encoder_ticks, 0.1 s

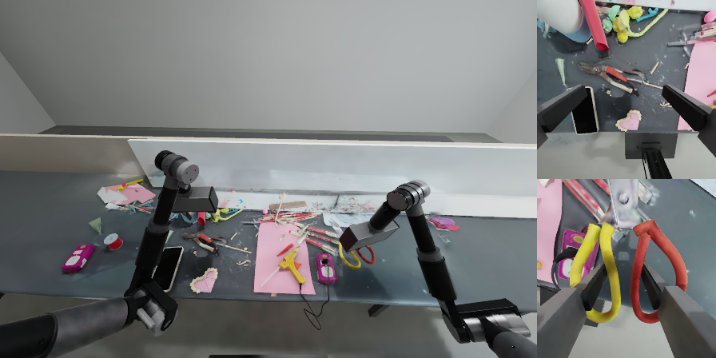R joints 130 -71 -106 -107 35 130 11, 484 -303 105, 13 3 -99, 30 -96 1, 35. L joints -119 -104 121 -112 3 134 -31, 569 244 178, 21 0 -98, 0 -100 0, 82. Torso joints 492. Base. Camera 139 1 711, 77 0 -63, 0 -100 0
3528,1237,843,836,2444,3524,2174,35,696,869,3419,770,2087,3568,1698,82,492,0,0,2048

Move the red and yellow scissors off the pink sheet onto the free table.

3476,1296,913,794,2464,3519,2171,0,696,869,3419,770,2087,3568,1698,81,492,0,0,2048
